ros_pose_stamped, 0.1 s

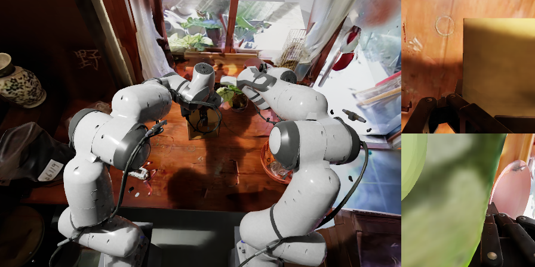R 751 -287 220, 68 11 -72, 71 11 69, 2. L 548 -17 137, 0 1 -100, 98 18 0, 84. Camera -92 -33 1156, 48 2 -88, 4 -100 0
right_pose: {position: {x: 0.7506, y: -0.2869, z: 0.2204}, orientation: {x: 0.601, y: 0.707, z: 0.286, w: 0.241}}
right_gripper: {position: 0.0025}
left_pose: {position: {x: 0.5476, y: -0.0169, z: 0.1367}, orientation: {x: -0.639, y: -0.769, z: -0.003, w: 0.005}}
left_gripper: {position: 0.0838}

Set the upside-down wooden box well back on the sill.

right_pose: {position: {x: 0.7505, y: -0.2868, z: 0.2203}, orientation: {x: 0.601, y: 0.707, z: 0.286, w: 0.241}}
right_gripper: {position: 0.0000}
left_pose: {position: {x: 0.5479, y: -0.0169, z: 0.1368}, orientation: {x: -0.639, y: -0.769, z: -0.001, w: 0.005}}
left_gripper: {position: 0.0434}
